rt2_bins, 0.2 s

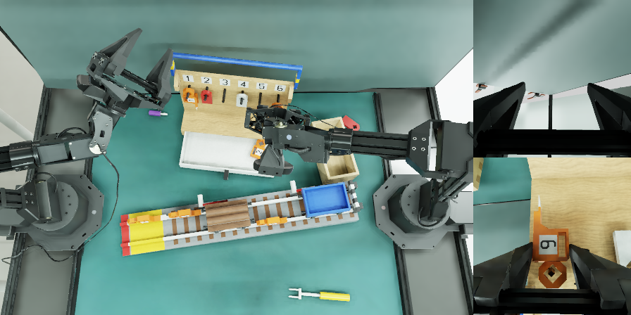R 224 -92 168, 62 -7 -78, 14 99 2, 36. L 214 164 469, 76 -52 39, 1 61 79, 66. Camera -198 26 1035, 33 -2 -94, -1 -100 1

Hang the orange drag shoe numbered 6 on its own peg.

0 129 128 128 128 128 128 255 128 128 128 128 128 128 8
